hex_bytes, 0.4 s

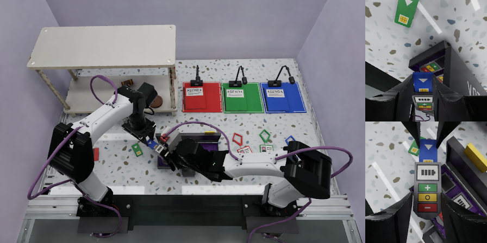R -75 848 346, -72 46 51, 59 2 81, 40. L -152 856 405, -4 100 -2, 61 4 79, 29. Camera 964, -2 87 50, 100 2 0

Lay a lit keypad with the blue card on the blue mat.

7ED8048048047F87FFFFF7667FE80D8007F47FBFFF
